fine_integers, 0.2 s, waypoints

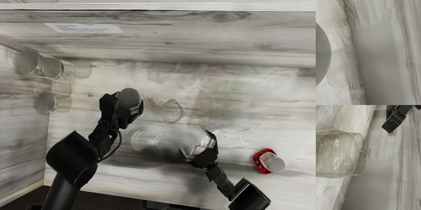R 212 7 89, 75 62 -22, 64 -77 0, 106. L 338 234 149, 68 -19 -70, -27 -96 0, 85. Camera 312 30 842, 1 14 -99, 7 -99 -14
21223,709,8854,-20428,-7378,-16276,10626,33767,23359,14889,27856,-3789,11595,8464

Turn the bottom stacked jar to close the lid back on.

21467,1374,8609,-20389,-7306,-16418,10622,33779,23357,14906,27832,-3793,11606,4352
